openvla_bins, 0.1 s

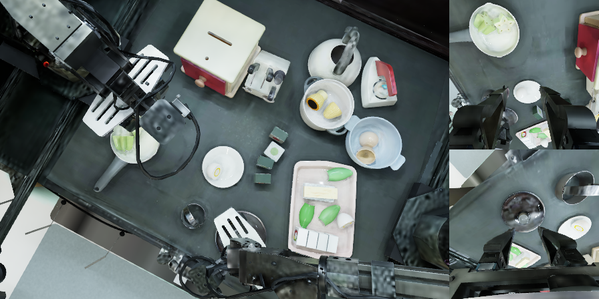R 44 188 632, 1 12 99, -54 -83 10, 51. L -135 -70 531, 13 22 97, 64 -76 9, 40. Camera 717, 0 -12 -99

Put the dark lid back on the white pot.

128 129 132 128 128 128 219 128 128 128 128 128 128 165
